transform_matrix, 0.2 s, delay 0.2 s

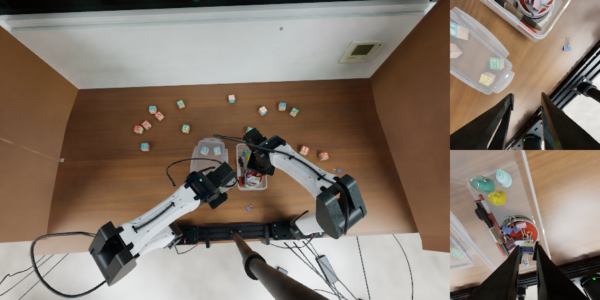R 238 -113 99, 0 -1 -100, -37 -93 1, 18. L 141 65 131, 9 -13 -99, -83 -55 0, 38. Camera 15 41 918, 36 -2 -93, -5 -100 0
right matrix: 0.928 -0.372 0.004 0.238 -0.372 -0.928 -0.009 -0.113 0.007 0.007 -1.000 0.099; gripper: 0.018
left matrix: 0.547 -0.832 0.090 0.141 -0.823 -0.554 -0.127 0.065 0.156 -0.005 -0.988 0.131; gripper: 0.038

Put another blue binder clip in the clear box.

right matrix: 0.928 -0.373 -0.006 0.229 -0.373 -0.928 -0.003 -0.111 -0.005 0.005 -1.000 0.077; gripper: 0.004
left matrix: 0.543 -0.836 0.071 0.139 -0.829 -0.548 -0.112 0.067 0.133 0.002 -0.991 0.128
